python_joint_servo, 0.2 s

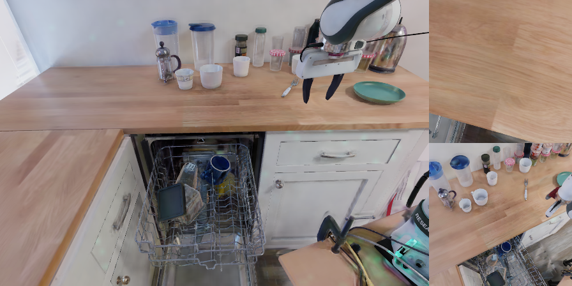R joints -3 -17 5 -146 3 133 49, 440 17 97, 6 2 -100, -4 -100 -2, 83. Camera -136 579 470, 76 -26 -60, -34 -94 -2
arm.servo_j([-0.051, -0.305, 0.085, -2.546, 0.045, 2.325, 0.856])
arm.gripper.move(0.083)

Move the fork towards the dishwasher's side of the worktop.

arm.servo_j([-0.056, -0.273, 0.089, -2.515, 0.040, 2.325, 0.908])
arm.gripper.move(0.043)
